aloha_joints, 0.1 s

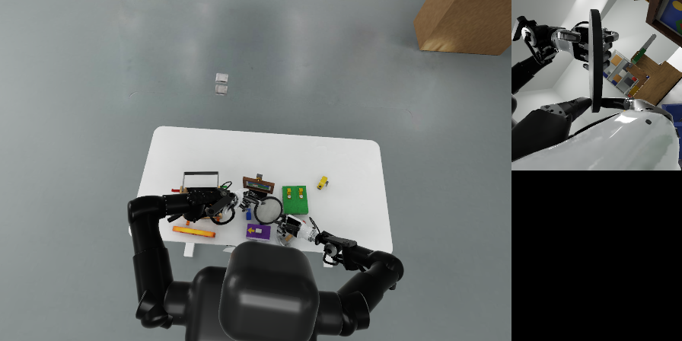R joints 37 -36 -8 77 -1 21 24, 316 -73 126, 17 91 38, 63 20 -75, 7, tips -20 121 198, -21 157 219, -32 110 174, -53 115 167, -72 125 156. L joints -81 20 5 -93 -12 35 35, 372 -20 197, 5 -94 -34, 60 30 -74, 37, tips 29 109 190, 32 181 200, 39 126 148, 60 131 142, 82 134 135. Camera 37 5 1247, 41 0 -91, 4 -100 1
[-1.421, 0.355, 0.084, -1.620, -0.211, 0.606, 0.611, 0.43, 0.029, 0.109, 0.190, 0.032, 0.181, 0.200, 0.039, 0.126, 0.148, 0.060, 0.131, 0.142, 0.082, 0.134, 0.135, 0.639, -0.629, -0.134, 1.337, -0.023, 0.373, 0.416, 0.08, -0.020, 0.121, 0.198, -0.021, 0.157, 0.219, -0.032, 0.110, 0.174, -0.053, 0.115, 0.167, -0.072, 0.125, 0.156]

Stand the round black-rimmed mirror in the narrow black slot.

[-1.486, 0.312, 0.174, -1.602, -0.323, 0.601, 0.521, 0.40, 0.029, 0.108, 0.190, 0.032, 0.182, 0.200, 0.039, 0.126, 0.148, 0.060, 0.131, 0.142, 0.082, 0.134, 0.135, 0.639, -0.629, -0.134, 1.337, -0.023, 0.372, 0.416, 0.00, -0.020, 0.121, 0.198, -0.021, 0.157, 0.219, -0.032, 0.110, 0.174, -0.053, 0.115, 0.167, -0.072, 0.125, 0.156]
